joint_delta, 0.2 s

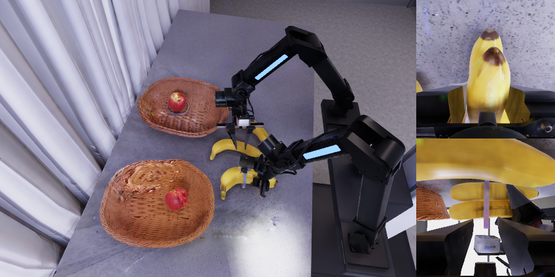R joints 8 131 81 -41 -63 -93, 365 -38 79, -15 89 -43, -98 -17 -2, 29. L joints -39 110 48 -7 -12 -30, 307 57 20, 40 -4 -92, 10 99 0, 38. Camera 407 532 958, 7 -55 -83, -99 -13 0

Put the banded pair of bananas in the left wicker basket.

R484490515438500461501 L501465510458500501462
